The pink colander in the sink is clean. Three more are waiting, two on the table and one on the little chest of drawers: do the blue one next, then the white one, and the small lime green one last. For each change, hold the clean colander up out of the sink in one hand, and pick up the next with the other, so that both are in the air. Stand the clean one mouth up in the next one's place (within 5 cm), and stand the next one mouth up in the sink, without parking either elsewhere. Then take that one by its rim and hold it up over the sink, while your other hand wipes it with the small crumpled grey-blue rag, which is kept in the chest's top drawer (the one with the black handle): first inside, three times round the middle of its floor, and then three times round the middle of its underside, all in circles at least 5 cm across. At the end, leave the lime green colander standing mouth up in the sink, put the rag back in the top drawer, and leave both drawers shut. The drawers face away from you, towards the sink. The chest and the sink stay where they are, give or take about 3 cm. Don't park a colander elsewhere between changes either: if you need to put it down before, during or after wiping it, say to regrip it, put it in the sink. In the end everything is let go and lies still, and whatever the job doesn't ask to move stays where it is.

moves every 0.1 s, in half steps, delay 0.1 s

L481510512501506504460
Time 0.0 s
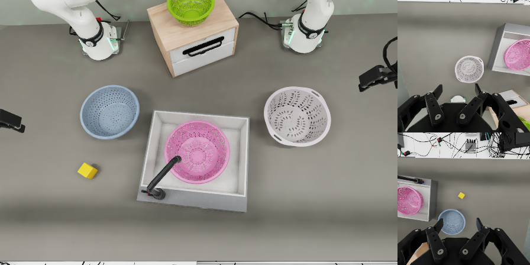C570 R365650305503600501400503495089e365595423 L613641330502599513400503494088e623588438

L463522527504510509460
L441534542507518514460
L426540553507522516460
L420542562506524518474
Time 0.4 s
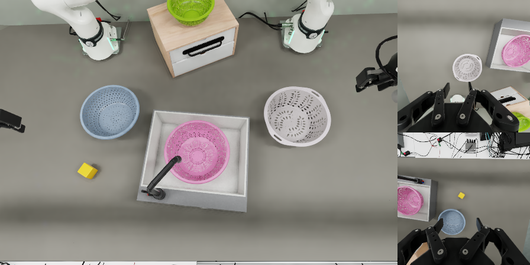C570 R365650305503600501400503495089e365595423 L608644332499599516400499499051e623588438

L441528554503518515481
L442526559503518515500
L441528560502518517500
L432534565502520519500
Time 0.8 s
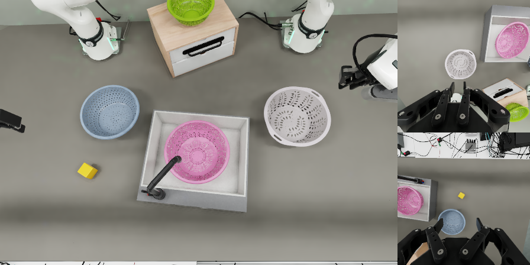C570 R365650305503600501400503495089e365595423 L598649338494598520401492508029e622587441

L444528555501516515500
L442530559503518515500
L437530560502520517500
L428534564504522519500
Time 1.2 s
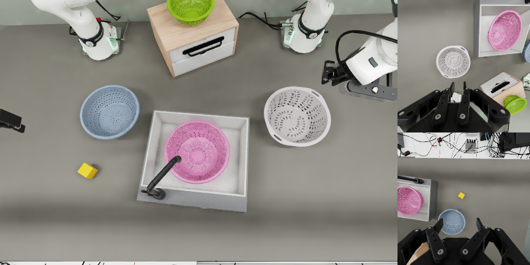C570 R365650305503600501400503495089e365595423 L590654344489596524402485516029e621586444

L443528553503516515500
L442530555503516515500
L440530558502518517500
L432534563502520519500
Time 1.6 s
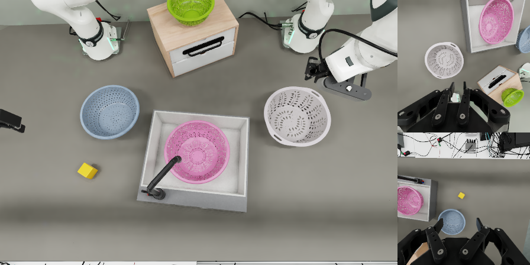C570 R365650305503600501400503495089e365595423 L581659351485595529406477524029e621586446

L445526553501516515500
L444528557501518515500
L440528558502518517500
L432532565504520519500
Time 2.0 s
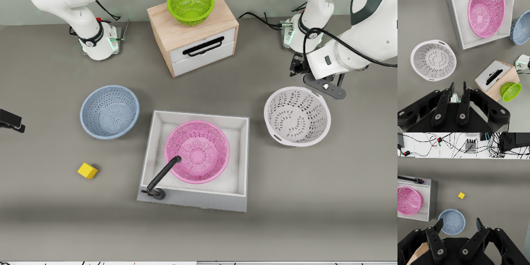C570 R365650305503600501400503495089e365595423 L573664356482593533409471531029e620586447

L447526554502516517500
L447528554502516517500
L442530557502518517500
L435534561504520519500
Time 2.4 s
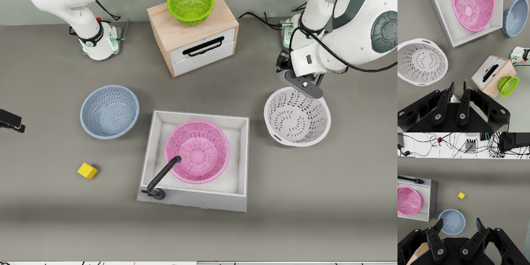C570 R365650305503600501400503495089e365595423 L563670364478590538416463538029e619586448

L445528551502516517500
L445530553502516517500
L441532552502518517500
L433538559504520519500
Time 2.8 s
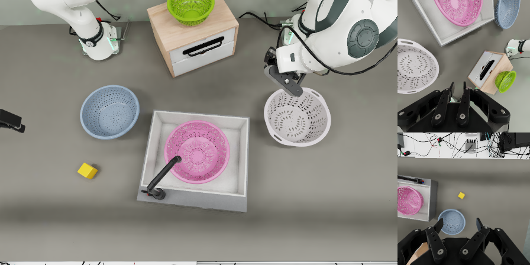C570 R365650305503600501400503495089e365595423 L555674371475587543422456545029e618586448

L444532547505516515500
L442534548505516515500
L438538547506516518500
L430542554508520520500
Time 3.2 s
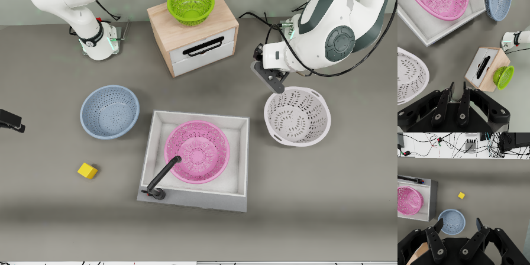C570 R365650305503600501400503495089e365595423 L548679378474584547429450549029e617586448

L445536545504516517500
L443538544506516518500
L440538548506516518500
L432542554508520520500
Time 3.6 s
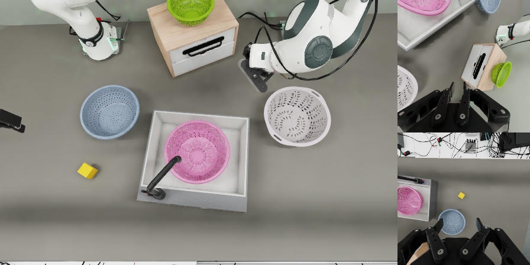C570 R365650305503600501400503495089e365595423 L539685385472580553438443554029e615587445

L445534545505516515500
L442536546505516515500
L439536550506516518500
L434540557508518520500
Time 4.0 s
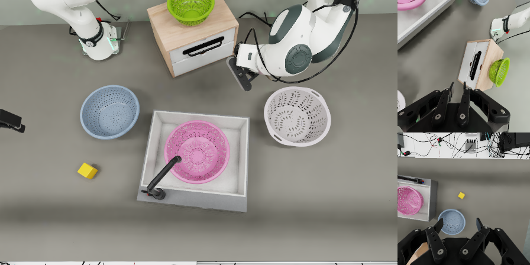C570 R365650305503600501400503495089e365595423 L531690392472576558447437557029e613588441

L446534547506514518500
L444538547506516518500
L440538548506518518500
L432542554508520520500
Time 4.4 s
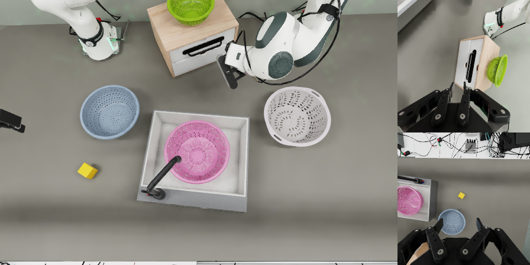C570 R365650305503600501400503495089e365595423 L524695398472573563456432559029e610589438

L443534544507514516500
L441534544507514516500
L444530541507514516500
L442528540507514516500
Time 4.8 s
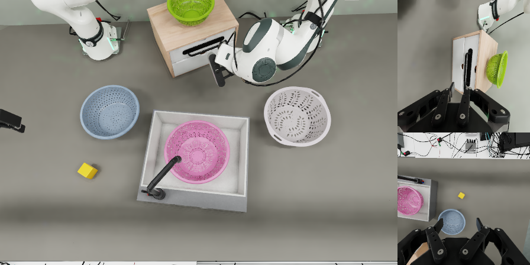C570 R365650305503600501400503495089e365595423 L516702407473568568467427560029e606592433

L445524537505512515500
L451518528505508513500
L460516524504504509500
L469512520503502507500
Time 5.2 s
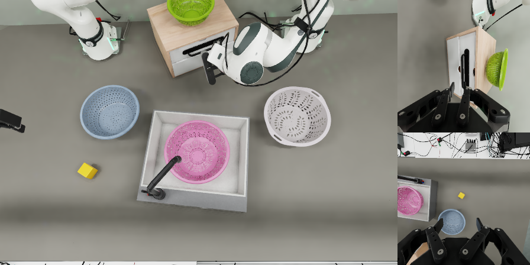C570 R365650305503600501400503495089e365595423 L510707412474566571474425560029e603594429

L474510517501502506500
L476508517501500506500
L478508517501500506500
L480508518501500506500
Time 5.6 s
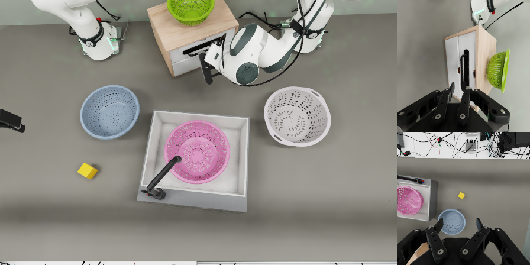C570 R365650305503600501400503495089e365595423 L509709414475565571475424560029e602595428

L481510518
L484508517
L489506514
L491504512
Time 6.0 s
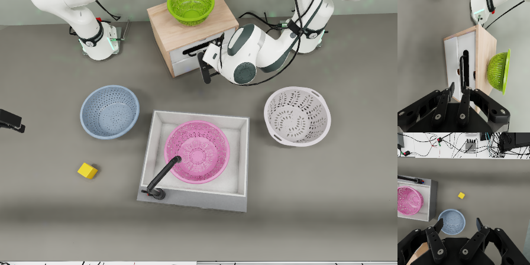C570 R365650305503600501400503495089e365595423 L507710416474565572476424560029e601596427

L491502510
L491500510
L491500510
L494500509
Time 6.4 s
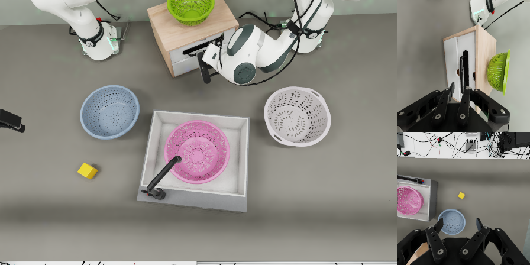C570 R365650305503600501400503495089e365595423 L506710416474564572476424560029e601596427

L499500506
hold
hold
hold
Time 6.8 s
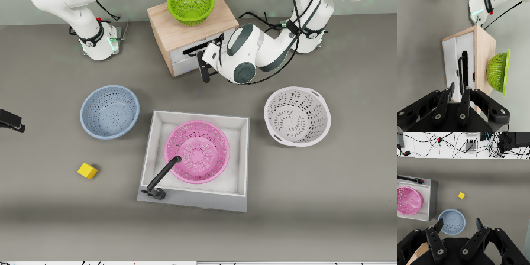C570 R365650305503600501400503495089e365595423 L506711417473564572477423560029e601596427

hold
L498506508
L494514517
L490524526
L486530536
L483536537
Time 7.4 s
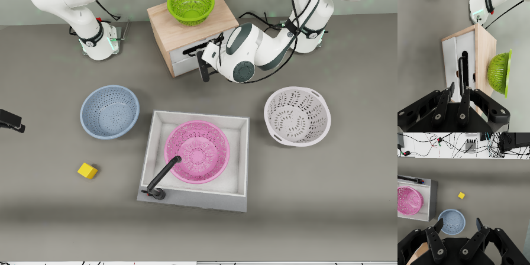C570 R365650305503600501400503495089e365595423 L505713419472564571477423560029e600596428

L481538537
L482538535
L480538534
L483536531
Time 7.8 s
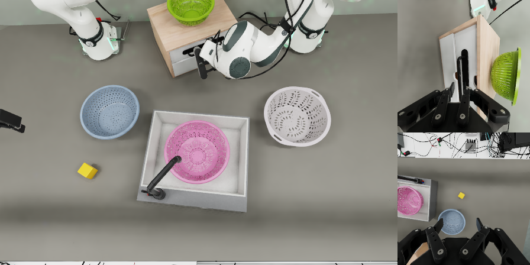C570 R365650305503600501400503495089e365595423 L503717424473565571477424561029e599596428

L483534529
L487524520
L490514510
L493506505
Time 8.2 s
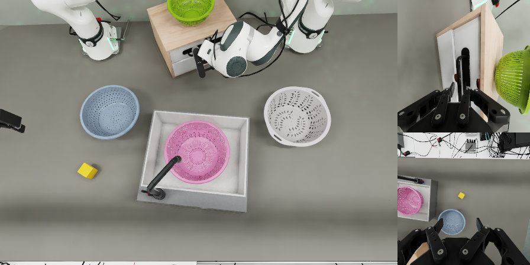C570 R365650305503600501400503495089e365595423 L501721429473565571477424561029e597598427

L494504501
L494502499
L495500497
L495500497502500500471
L495500497502500500471
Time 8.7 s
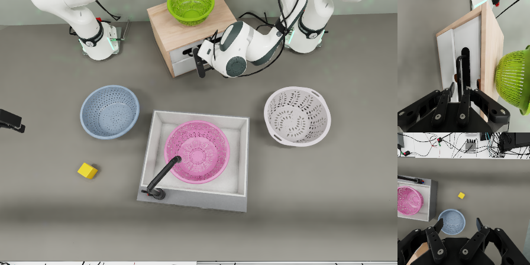C570 R365650305503600501400503495089e365595423 L501722429473565571477424561028e597598427

L495500497502500500471
L495502495500500500487
L495502495500500500487
L495502495500500500487
L495502495
L495502495
L495502495
L495502495
L495502495
L495502495
L504504474
L513504454
L525506426
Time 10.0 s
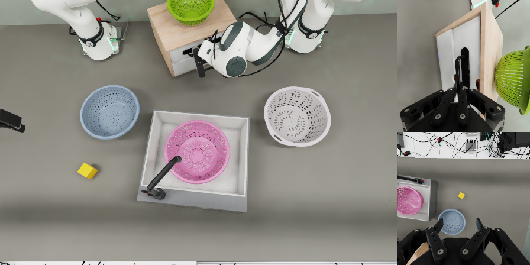C570 R365650305503600501400503495089e365595423 L501721429473564571477424560012e597598427

L534506403
L530506412
L531508411
L531508409
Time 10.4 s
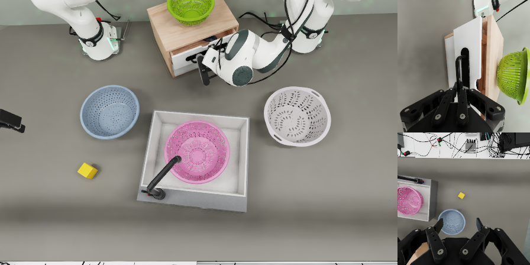C570 R365650305503600501400503495089e365595423 L505721419472564571476423560012e598599424

L525510426
L529510418
L534512413
L529512427
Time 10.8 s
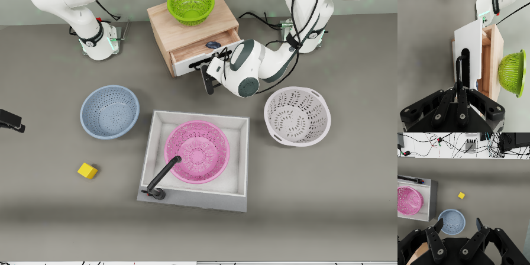C570 R365650305503600501400503495089e365595423 L508721410471564571477423559012e599600420

L533512417
L536514412
L531514425
L531514425
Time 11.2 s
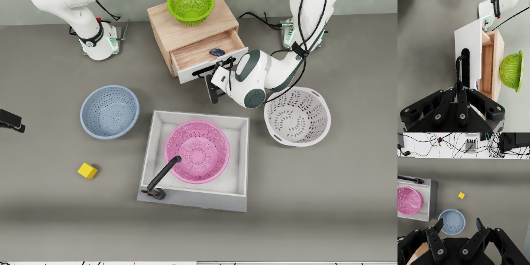C570 R365650305503600501400503495089e365595423 L512721400471564571477423559012e600602416

L531516427
L525516444
L519514459498506498490
L512514474498506498490
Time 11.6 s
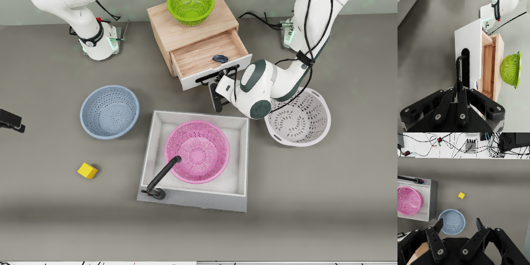C570 R365650305503600501400503495089e365595423 L516722391470563572477422559012e601605412

L510514484497506497490
L509512486497504495514
L509510486495504495514
L507510487497504497514
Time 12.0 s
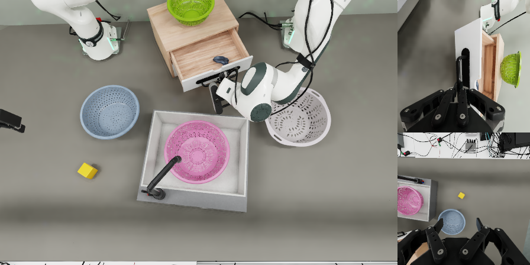C570 R365650305503600501400503495089e365595423 L517722390471563572478422559016e601606411

L507506495499502496507
L505500503
L507496506
L507496506
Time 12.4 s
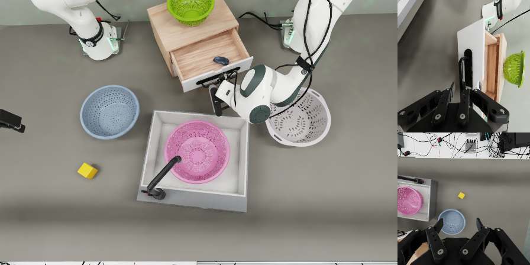C570 R365650305503600501400503495089e365595423 L517724388472564571478423560026e601608410

L507496506
L507496506
L505494505
L503494505
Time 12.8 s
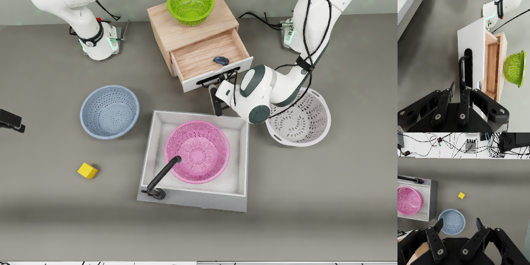C570 R365650305503600501400503495089e365595423 L517724388473564572477423560026e601608410

R496524507501498496470 L506472491
R493548515502496492470 L509448479
R487574522501494486472 L507444461498492500532
R485588529502494482490 L502446445497482497532
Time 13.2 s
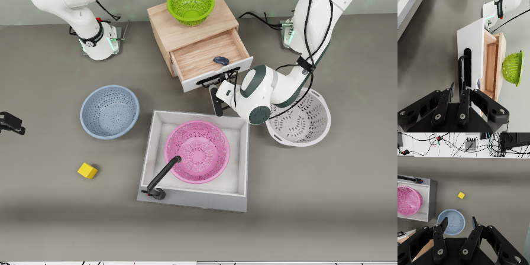C570 R365652305503600502400503495069e365595423 L518723388474564572477423559026e601607410

R485592538501494478500 L501456441497476497532
R491564539500494482500 L500468457498480498519
R495558542498494481500 L493480457500476500505
R496558544499492479500 L485488456500470498500
